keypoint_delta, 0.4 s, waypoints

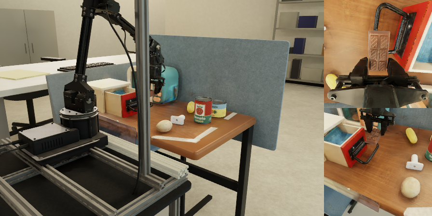R -36 228 984, -10 99 6, -86 -11 49, 30. Camera 321, 0 29 96, 100 0 0

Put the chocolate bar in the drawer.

R417477524474500518494493520
